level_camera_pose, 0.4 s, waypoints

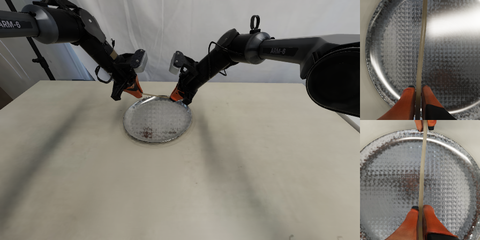R -18 286 398, -66 74 10, 8 -6 99, 3. L -139 284 414, 38 91 17, -10 23 -97, 3. Camera 392, 1 71 71, 100 -1 0
R496572350434574510508494599003 L465571354538591517490523403003

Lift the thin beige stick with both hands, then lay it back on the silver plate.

R495582350434575510509494599000 L465581354538591518490523403000
